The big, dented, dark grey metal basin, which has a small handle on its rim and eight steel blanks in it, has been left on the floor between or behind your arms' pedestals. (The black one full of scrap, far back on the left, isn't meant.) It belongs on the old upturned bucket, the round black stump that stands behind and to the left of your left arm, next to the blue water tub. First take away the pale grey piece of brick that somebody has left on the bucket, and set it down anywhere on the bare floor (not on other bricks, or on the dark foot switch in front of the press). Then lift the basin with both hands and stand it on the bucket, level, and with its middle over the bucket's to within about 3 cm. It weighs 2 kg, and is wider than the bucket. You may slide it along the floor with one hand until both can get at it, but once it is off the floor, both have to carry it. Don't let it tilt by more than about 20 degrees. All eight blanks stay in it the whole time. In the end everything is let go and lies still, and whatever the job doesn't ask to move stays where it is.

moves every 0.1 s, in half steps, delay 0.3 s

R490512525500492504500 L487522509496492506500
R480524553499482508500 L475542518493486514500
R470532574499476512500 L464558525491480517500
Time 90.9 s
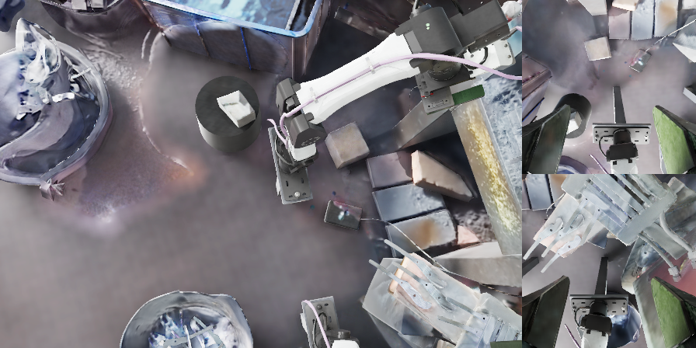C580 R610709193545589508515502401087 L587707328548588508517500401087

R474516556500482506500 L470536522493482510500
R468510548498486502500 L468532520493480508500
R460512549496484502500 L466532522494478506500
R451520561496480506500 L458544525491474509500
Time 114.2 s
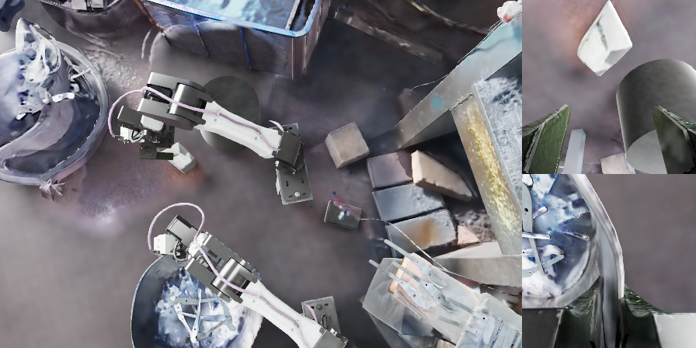C580 R445858252459590488497512599014 L427839338481598503502498600087

R483460643541510511490
R492460660543512511490
R487460651543512513490
R481460643543510513490
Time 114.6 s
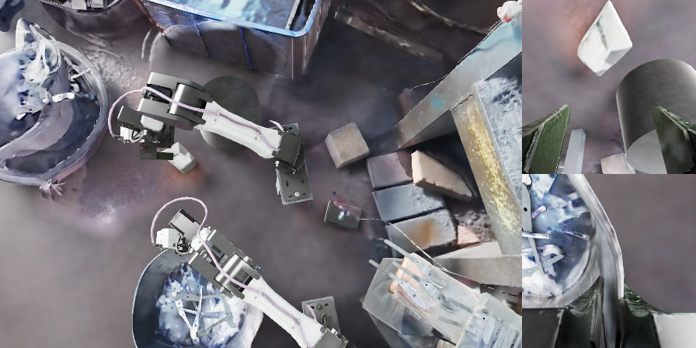C580 R448858256459591489500512599013 L427839338481598503502498600087

R478460637543508513490
R488460656543512513490
R486460655543510513490
R487460651545510513490
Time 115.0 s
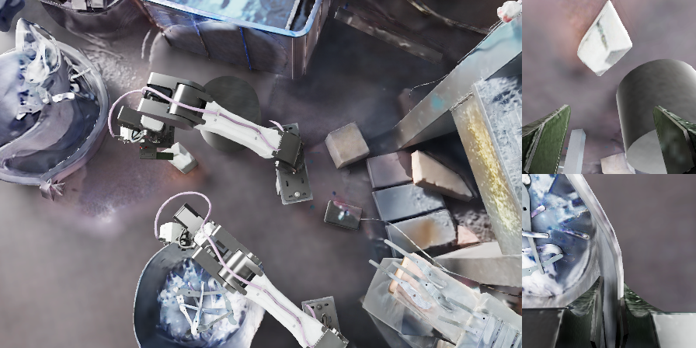C580 R449858259459591489502513599013 L427839338481598503502498600087

R483458645545510513490
R476458637545508513490
R488458658547512512490
R488458658547512512490
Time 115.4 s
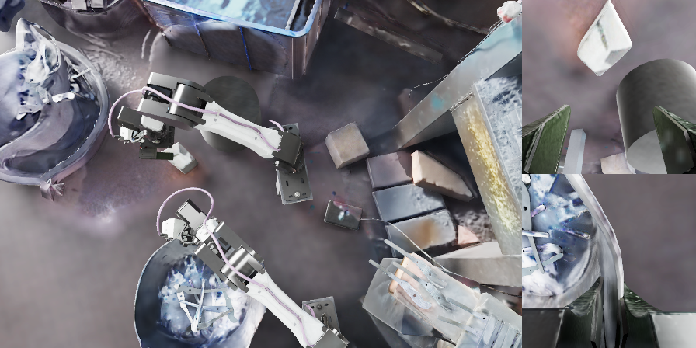C580 R451859261459591489504514599013 L428840338482598503502498600087

R488460656547510512490
R485458649547510512490
R479458643547508514490
R476460639547506514490
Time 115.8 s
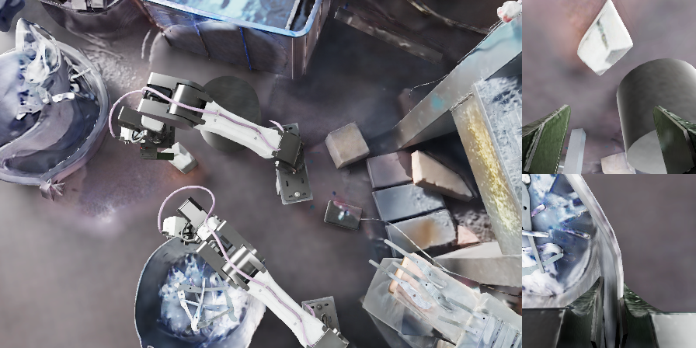C580 R452859263460591490506514599013 L428840338482598502502498600087

R476460639547506514490
R476460639547506514490
R476460639547506514490
R476460639547506514490
R476460639547506514490
R476458639547506514490
R476460639547506514490
R476460639547506514490
R500500500500500500490 L500500500
hold
R500500506
R500500506
R500486500506500500490
R500472494510500501490
R503464510514502501490
R506458531516502501490
R504454554520502501490
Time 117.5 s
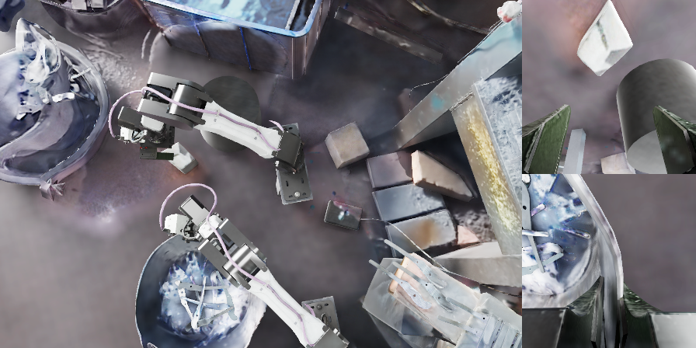C580 R453858263460591491506513599012 L427840338482598503502498600087

R502446574526500504490
R505446599528500506490
R505446623532500506490
R501446644535498509490
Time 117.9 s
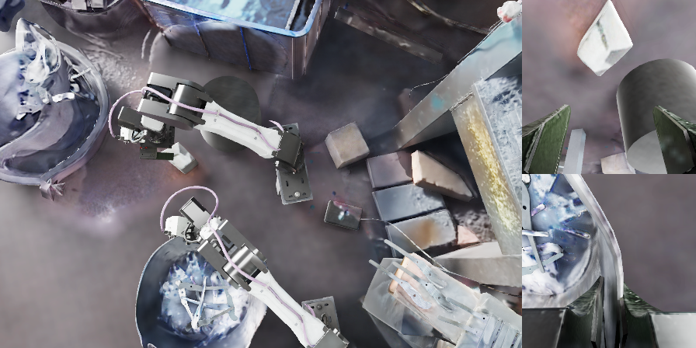C580 R454857263459591492507512599012 L427840338482598503502498600087

R492446638535498509490
R483446651539498513490
R474446636539496513490
R471446648541496515490
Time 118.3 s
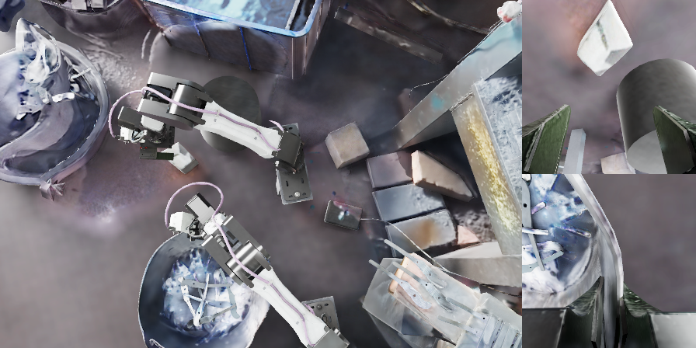C580 R458857267460591492509513599012 L427840338482598503502498600087

R467444642541496515490
R468442636543496515490
R466440630543496517490
R464440628543496517490
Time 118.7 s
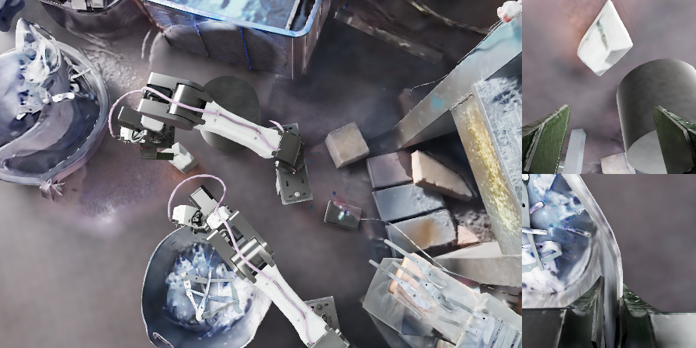C580 R459858271461592491509513599012 L427840338482598503502498600087

R463440626543496517490
R463440626543496517490
R465442646545496517490
R462442640545496517490
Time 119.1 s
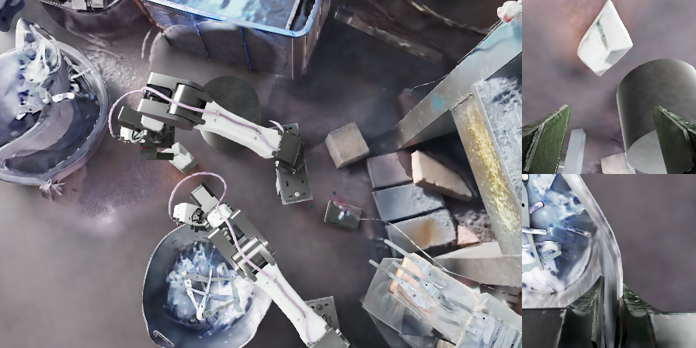C580 R460857272461592491509513599012 L427840338482598503502498600087

R460446627543498517490
R460452629539498519490
R456454637535498519490
R450454629535496519490
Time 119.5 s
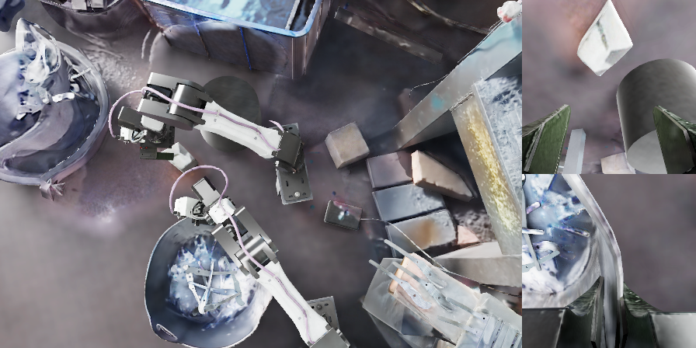C580 R462856279461592495509509599013 L428840338482598503502498600087

R456450637535498521490
R458446637535498521490
R454448633533498520490
R453456621532498522490
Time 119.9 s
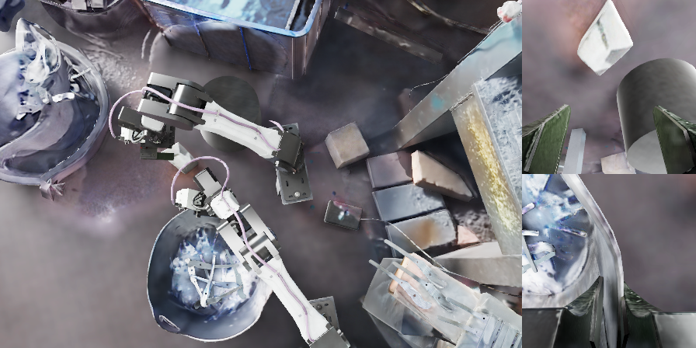C580 R462857286462593496509508599014 L428840338482598502502498600087

R452464609532498522490
R449470598530498522490
R447468590530500522490
R449470588530500522490
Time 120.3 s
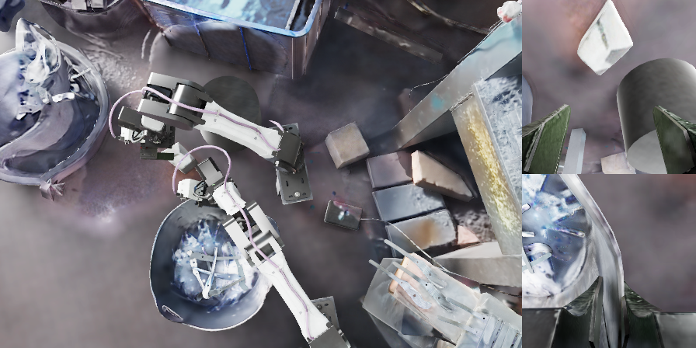C580 R463858293463593497508507599015 L428840338482598502502498600087

R452476585530500522490
R451480587530500522490
R453486587530502524490
R455490589532504524490
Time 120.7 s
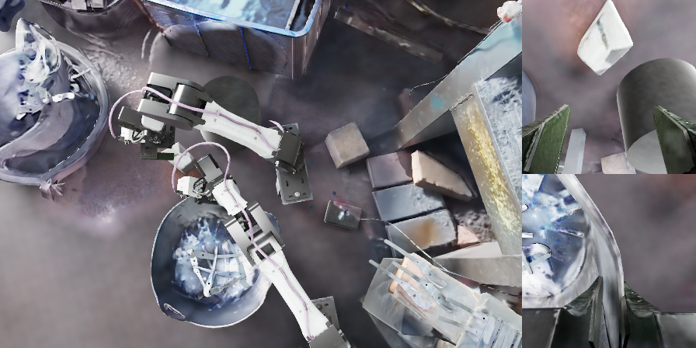C580 R462858295463593496507507599015 L428840338482598502502498600087

R455492587532504524490
R458490585532506524490
R458490585532506524490
R458492583534506525490
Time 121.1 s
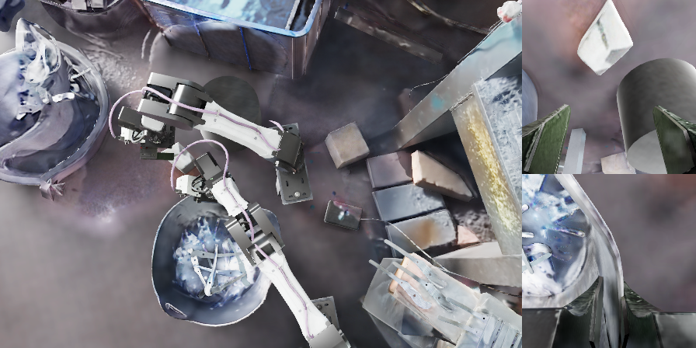C580 R462858296464593495506508600014 L428840338482598502502498600087

R458492583534506525490
R458492583534506525490
R458490583534506525490
R458490583534506525490
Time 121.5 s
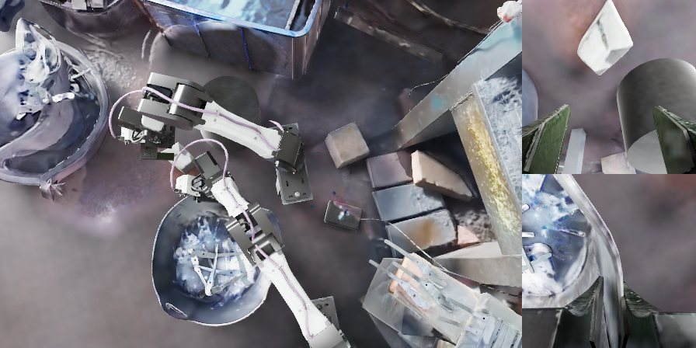C580 R462858296464593494505508600014 L428840338482598502502498600087

R458492583534506525490
R458492583534506525490
R458492583534506525490
R458490583534506525490
R458490583534506525490
R458490583534506525490
R500500500500500500490
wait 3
R500500504502500500540
R500500504502500500540
R498500498498506502540
R492502469483512507535
R491502465481514507530
R489504455477512506515
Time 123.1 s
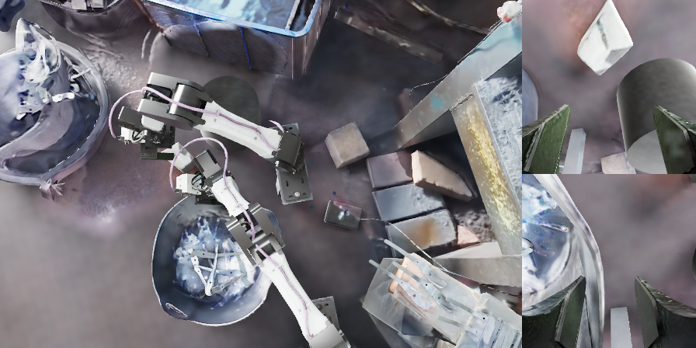C580 R463858301466594502499498600064 L428840338482598502502498600087

R494484449475510506500
R500464450475510506500
R509432463479508508500
R503400486489508511500
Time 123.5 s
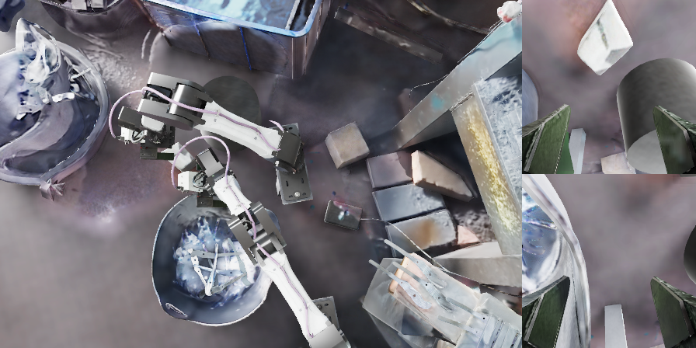C580 R466859300468595501502499600086 L428840338482598502502498600087

R500392502493508514500
R499400486500514502500
R503418456503518488500
R504450446499518486500
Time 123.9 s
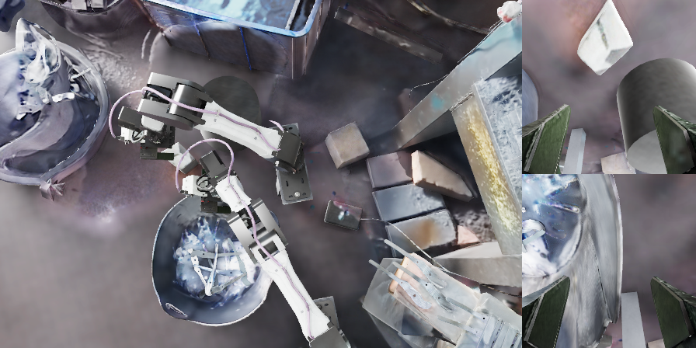C580 R470847299469595499504502600086 L428840338482598502502498600087

R493472435501514482500
R487488427501512480500
R495492405500512476500
R491488429499512482500
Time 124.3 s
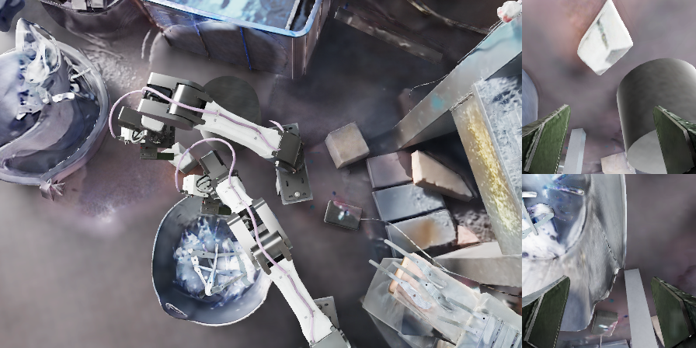C580 R472840293475597502508500600086 L428840338482598502502498600087

R491488433503510486500 L509500487500498502500
R491486433505510486500 L520502471
R498490416503508482500 L525500460500494504500
R493490433503508488500 L502492470501496508500
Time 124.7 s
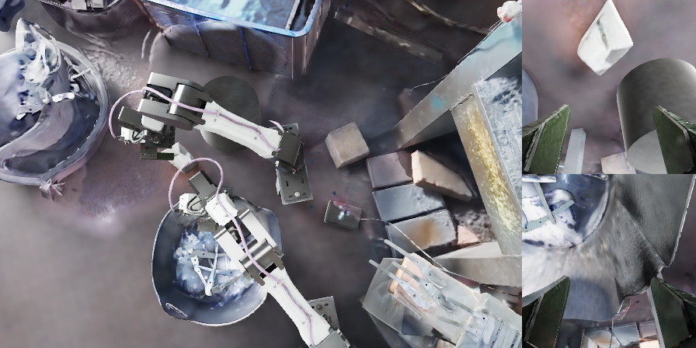C580 R473841279489599503507498600086 L430841337483598502502498600087

R491492427503506488500 L484482471503494514500
R498492424505506488500 L476476472505496518500
R500492414505504486500 L487474465505494518500
R497492432503506490500 L476470474505496518500
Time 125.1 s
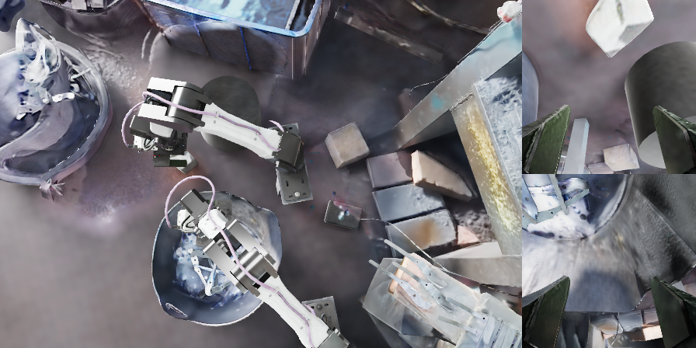C580 R473841269497600504504496600086 L438844332487599500500499600087

R495492429505504492500 L470470474503496520500
R500492424507504492500 L470470474502496522500
R507492410507502490500 L480470466502494522500
R499492428504502494500 L476472472503496520500
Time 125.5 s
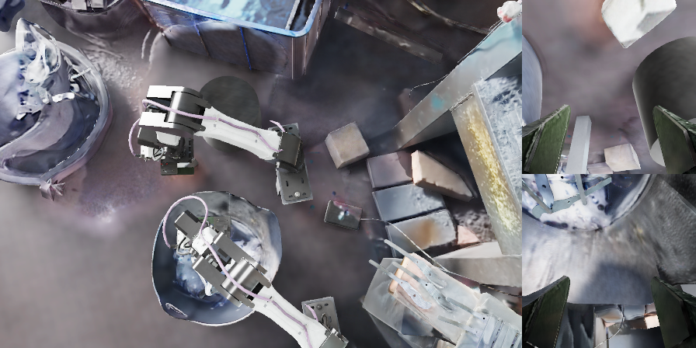C580 R474842258503600507500493600086 L443844326486599500496499600087

R497492428506502496500 L472472472503496520500
R502490426508502499500 L472472470500496522500
R507490412508500497500 L481472462500494522500
R501492428506500498500 L474474470501494520500
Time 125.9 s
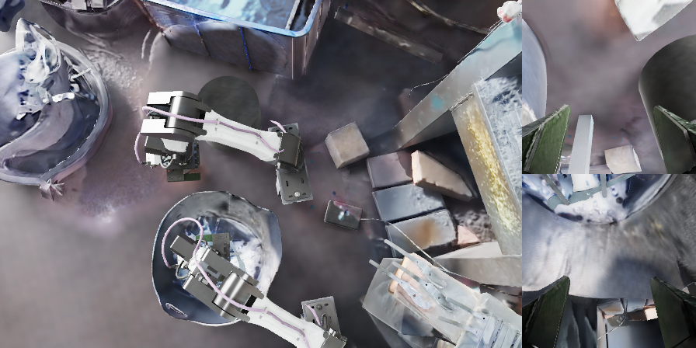C580 R475842246508599510494491599086 L447844321483599500493499600087

R500494426506500502500 L472474470500494522500
R502492424508498505500 L472472468498494524500
R509490412508496505500 L483472461498492522500
R501492428506498504500 L474474466499494520500
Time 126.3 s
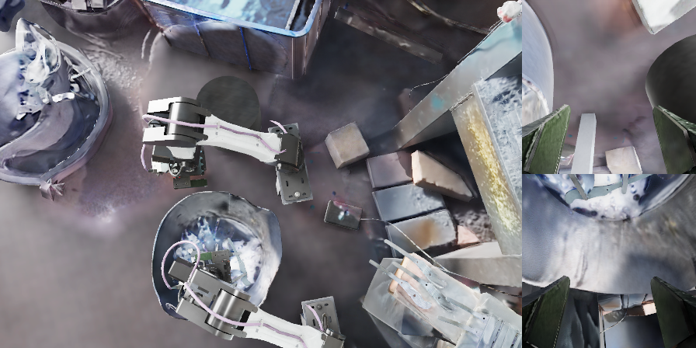C580 R476842235509599514487487598086 L451844316481598499489499599087

R501492428506498506500 L471474464496494522500
R502492426507498509500 L473474462494492524500
R508490416507494509500 L481472458494492524500
R505492426505496508500 L477474462494492522500
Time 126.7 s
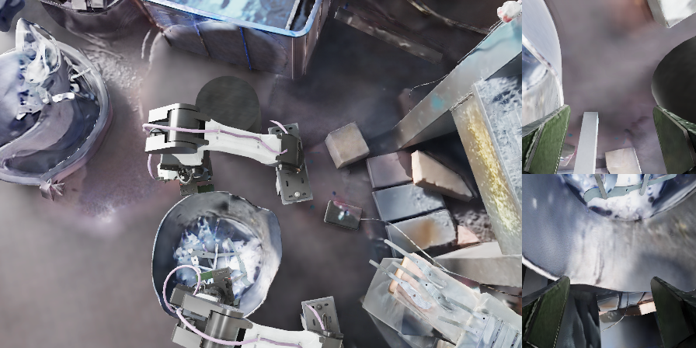C580 R477842224507598518479484596086 L455843311479598498485499599087

R505494438503498508500 L471474464492494521500
R506494450503500508500 L464476467492494521500
R507494454503500508500 L464476467492494521500
R509494455504500506500 L468476468493494519500
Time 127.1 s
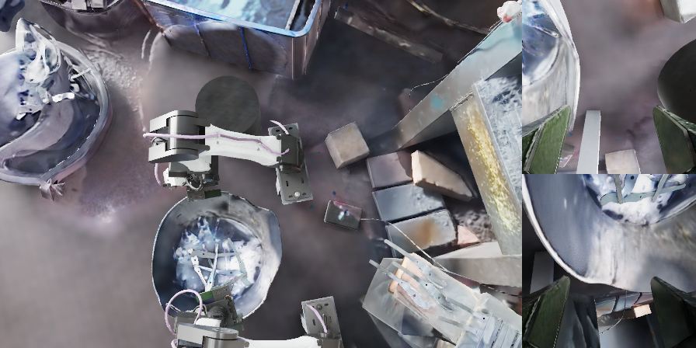C580 R478841213502598521470480593086 L460842307476597497481499598087

R509494461502502506500 L470478472493494518500
R508492469502504504500 L468478474493496516500
R508492473502504504500 L466478475493496516500
R508494475 L468478476491496515500
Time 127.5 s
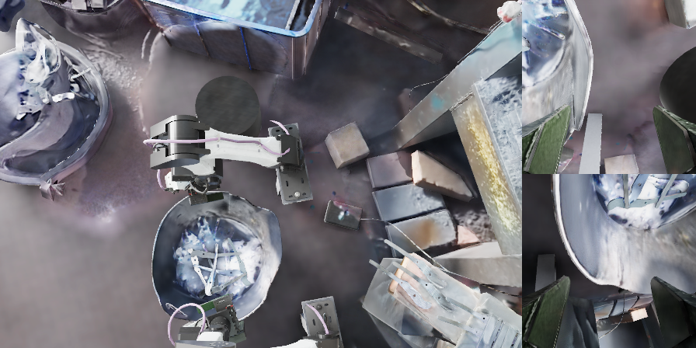C580 R479841207498597524466477591086 L460842304473596495477499597087

R512494473500504502500 L472478476491496515500
R514494473500504502500 L472480476493496516500
R516494479 L468480478493498514500
R511494485 L465480479493498514500
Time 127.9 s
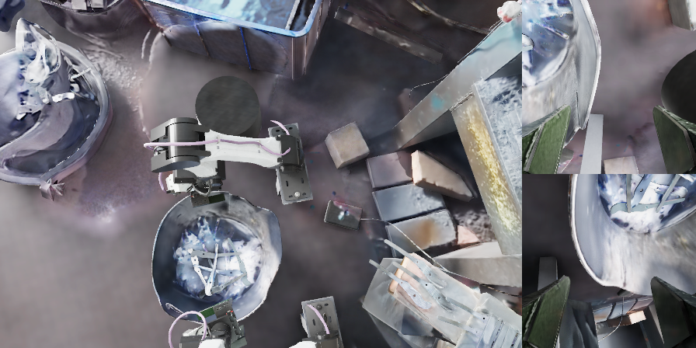C580 R478841204495597524464476590086 L461841303472596494476499597087

R509494491500508500500 L465482483493500514500
R509494491500508500500 L465482483493498514500
R511494491500508500500 L467482484493498512500
R511494491498508500500 L469482484493498512500
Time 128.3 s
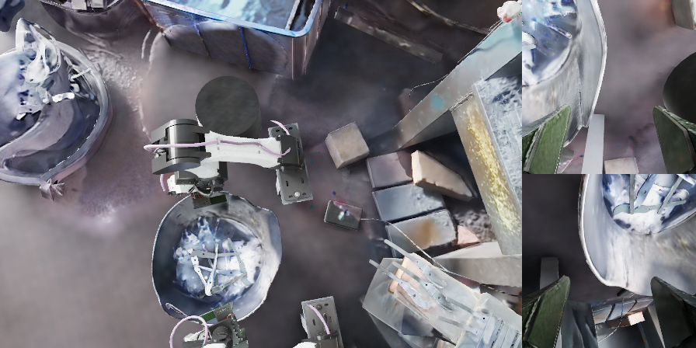C580 R479841203495597524463475590086 L461841302471596493476500597087

R511494493 L473484486495500510500
R508496495 L479488490497500508500
R508500497 L490494495
R510500497
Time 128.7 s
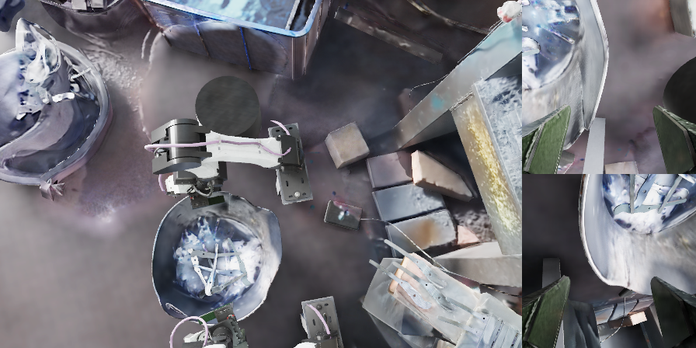C580 R479840202494597525466475591086 L458839300467594491475501597087

R510500499
R508500499
R506500498
R506500498
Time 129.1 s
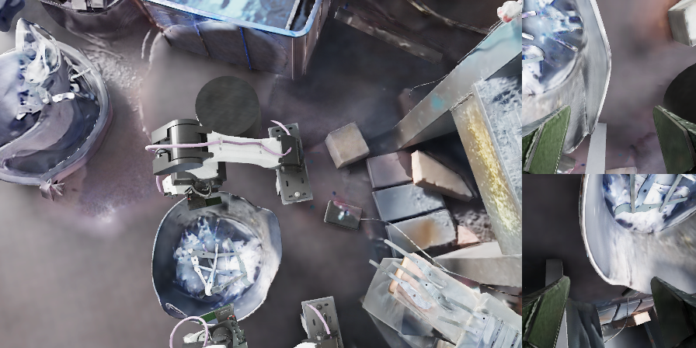C580 R479840202494597525467475591086 L457839300466594491475501597087

R506500498
R504500498
hold
hold
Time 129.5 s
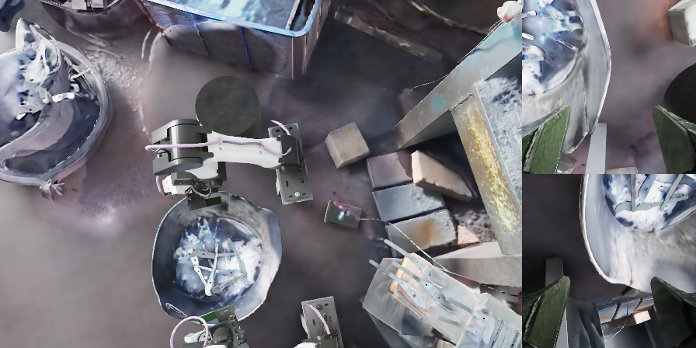C580 R480840202495597525467475591086 L457839300466594491475501597087

hold
hold
hold
R499530490496498498500 L488520495494494500500
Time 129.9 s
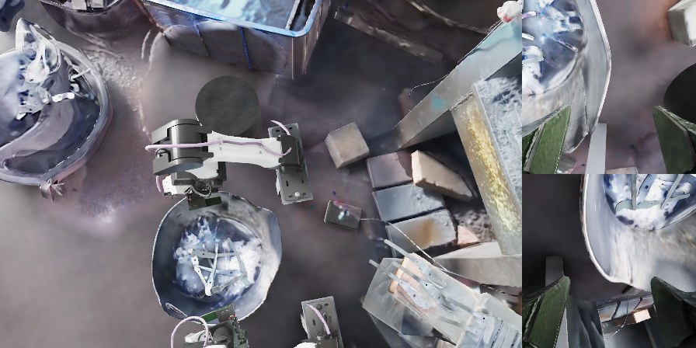C580 R480840202496597524467476591086 L457839300466594491475501597087

R499558480492496495500 L475538488490490499500
R499564480492496495500 L477542488488488499500
R507584486494498494500 L483560489492490495500
R508594495 L497572492497494492500
R498580498 L502564496498496494500
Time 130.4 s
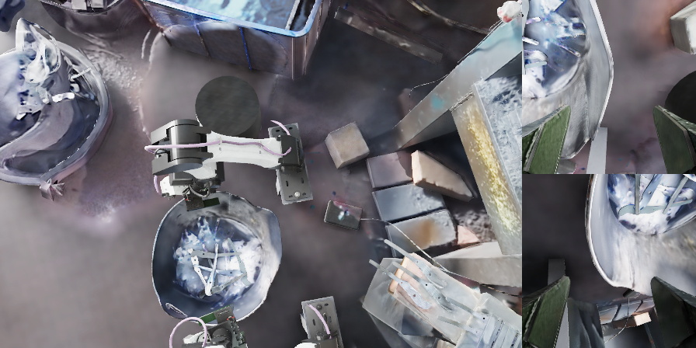C580 R479844199496597522465478591086 L452841298464592486473504596087

R498574500 L502560496498496494500
R496570504 L502558496498496496500
R491576507500500506500 L494560494
R499574510 L498560494
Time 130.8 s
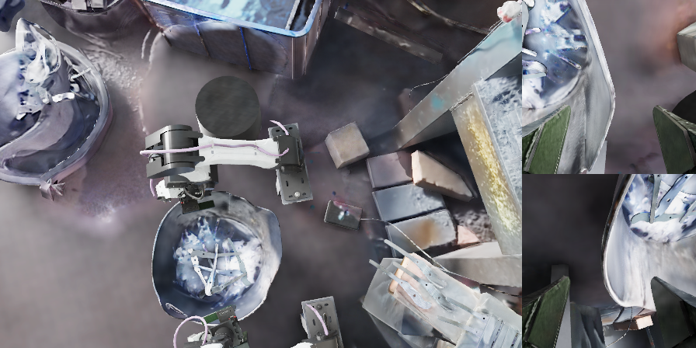C580 R481853199500598521464480591086 L450848297466593485472505596087

R503554508500500504460 L508544495498498494460
R501536508500500504460 L512532495498498494460
R501526508500500504460 L516524497498498494460
R501524508500500504460 L518524497498498494460
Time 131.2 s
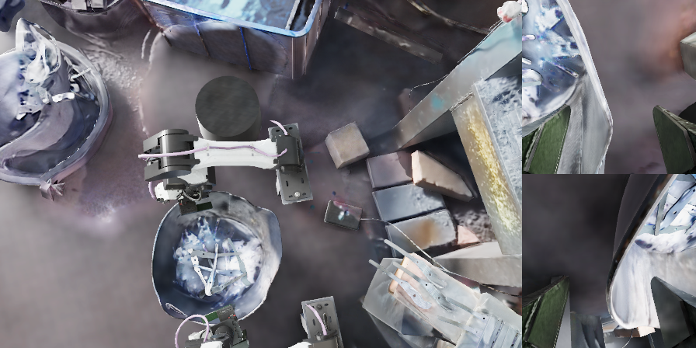C580 R480861199499598521464480591059 L447854297465592485472505596059

R503524508500500502460 L520522497498498494460
R503522508500500502479 L518522503502498494478
R508524499496504502492 L513522515506502496489
R510522499496506502493 L513522515506502496489
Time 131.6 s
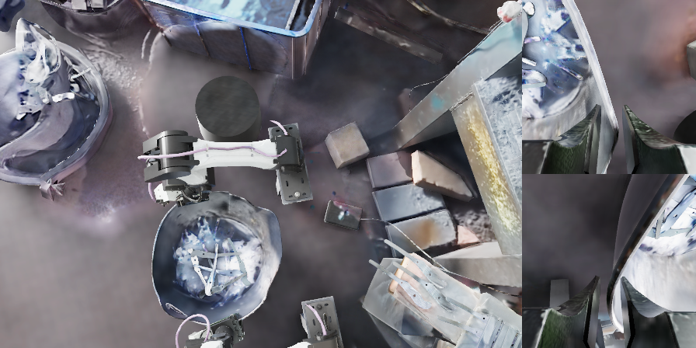C580 R479861200497597523462478590008 L447854294466592480469509595012

R510522499496508502493 L513522515506502496489
R510522499496508502493 L513520515506502496490
R510514499496508502493 L513512515506502496490
R510504499496510502493 L513504515506502496490
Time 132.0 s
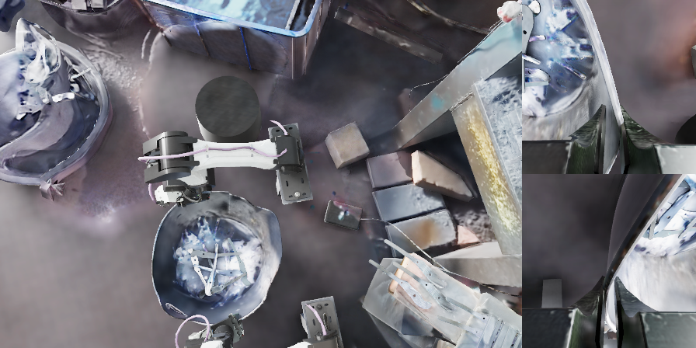C580 R479861200497597523460478589008 L447854294466592480469509595012

R510490499496510502493 L513488513506502496490
R510474499496510502493 L513474513506502496490
R504450498496510504493 L511450515506502496490
R504428498496510502493 L507426515506504496490
R498430498498510502494 L493430514506504500490
R480446499498510506494 L471444510506504506490
R470466498497510510494 L459462509505504510490
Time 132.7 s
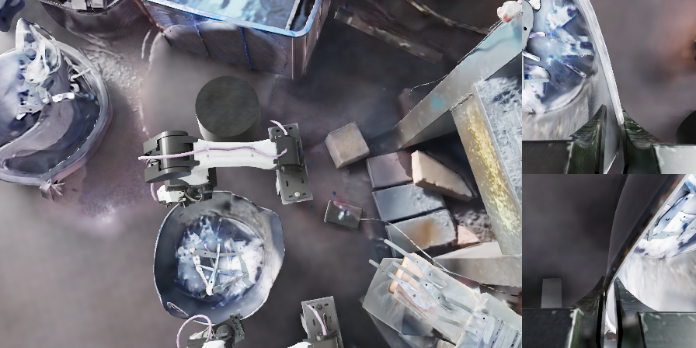C580 R483858200499597522459479589007 L454851295472594480469510595011

R468472498497510510494 L459468509505504512490
R466472495497510510494 L459468509505504512490
R466474495497510510494 L459468509505504512490
R470474498497510510494 L461470509505504512490
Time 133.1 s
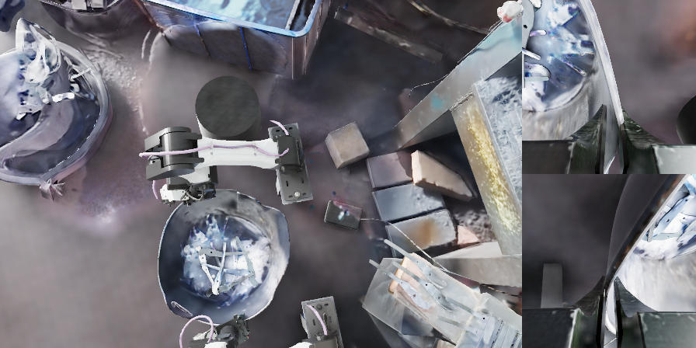C580 R483856200500597522459480589007 L454849295473594481469511595011

R480482499497510508494 L471478510505504508490
R492490499498510504494 L485490509506502504490
R508498501498510500494 L499500510506502500490
R516502501498508496494 L505504510506502498490
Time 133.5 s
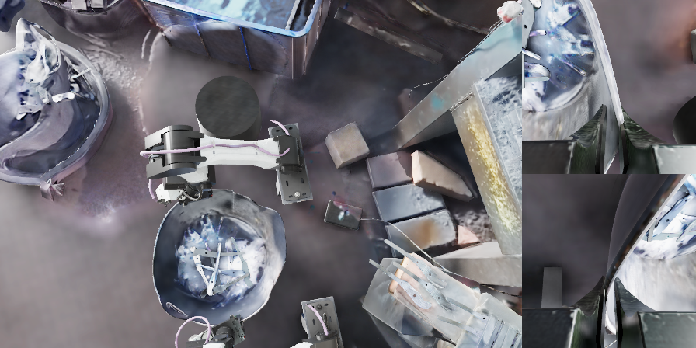C580 R478852200495598522460478589007 L449845294468593480469510595011

R516502499498508496494 L503504508
R514504497500506498494 L498502506
R510504497 L494502504
R508504497 L490500503
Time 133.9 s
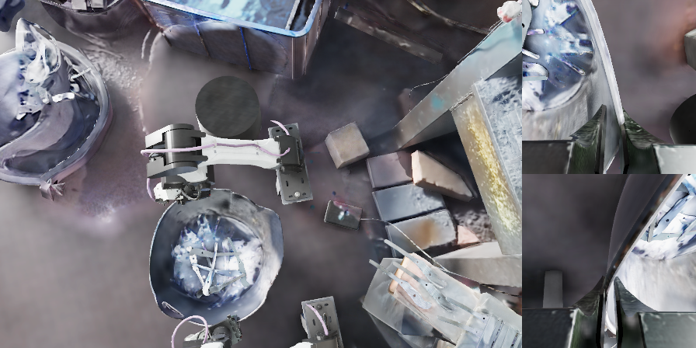C580 R478852200496598522462478590007 L451845295470594482470508595011

R506504496 L488500503
R506502496 L488500503
R506502496 L488500501
R506502496 L488500501
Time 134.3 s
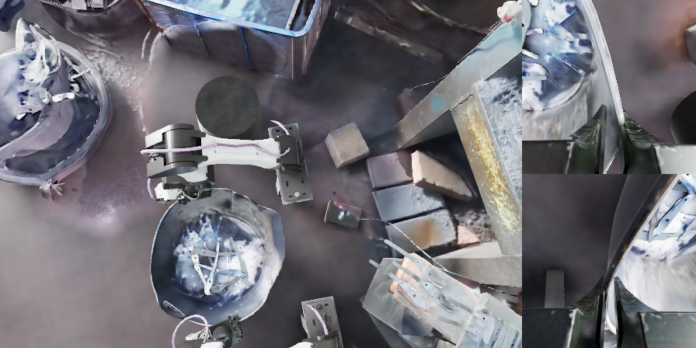C580 R478852200496598522463478591008 L451845295470594482470509595011

R506472498 L488468503
R504440500 L486438505
R495398508 L479396512
R483372515 L465366517
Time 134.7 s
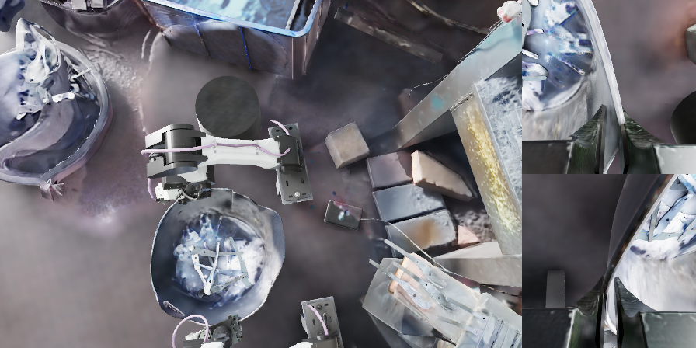C580 R479851200495597522465478591008 L451844295471594482470509595011

R468362528 L450356530502498506490
R467364540498496494492 L447360542
R474374558499492488492 L448374556
R481384569499488482492 L445384564500494498490
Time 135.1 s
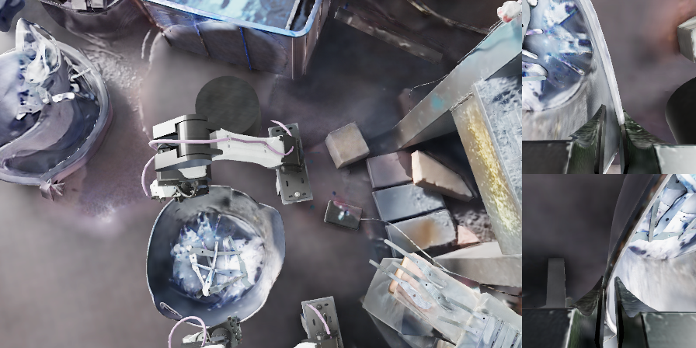C580 R474832202491597522468476592009 L447824297468593483470507595012

R478398583499486480492 L438396578498492496490
R469404594499484482492 L429400587498490500490
R465422594499484484492 L427416587498490504490
R465436588499484488492 L428428581497490508490
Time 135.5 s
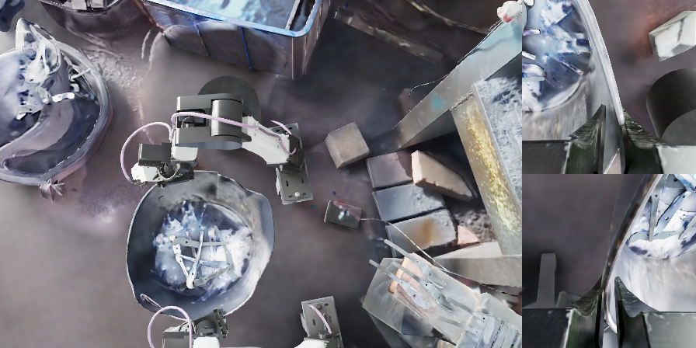C580 R467816214493597522469477592009 L440809309471594484471507595012

R468446582497482490492 L428438575497490510490
R482460555497482490492 L440454548497490510490
R486466557495482490492 L444466550495490510490
R489472563495482488492 L448478556495490510490
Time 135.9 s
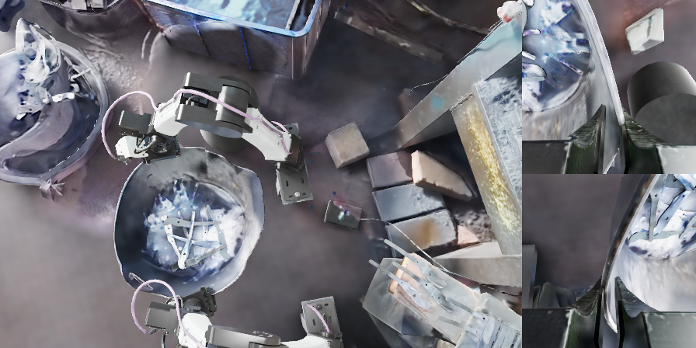C580 R462809227493597524468476592009 L433802321472595485471506595012

R486472579495484488491 L444478572495490508490
R485478565497484490491 L448478558497490510490
R485484571499484490491 L447478564499490512490
R488488575497484490491 L447480568499490514490
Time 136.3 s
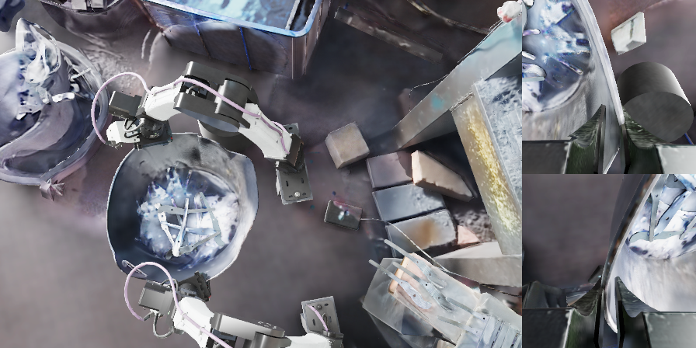C580 R459805236494597522467477592009 L430799330473595484469507595012

R487486589497482490491 L446482580499490512490
R493490574497482490491 L451482567499490514490
R498490576499482490491 L455480567501490514490
R502490578497482490491 L457482569501488514490
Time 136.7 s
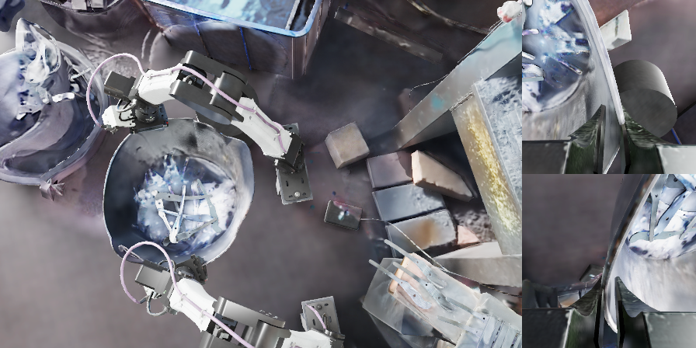C580 R457804248494597522466477591009 L427798343473595485469506595013

R501492590497482490491 L454486583501488514490
R498492576499482492491 L455484565501488516490
R504492579499482492491 L461482569501488516490
R510490581499482492491 L465482572501488516490
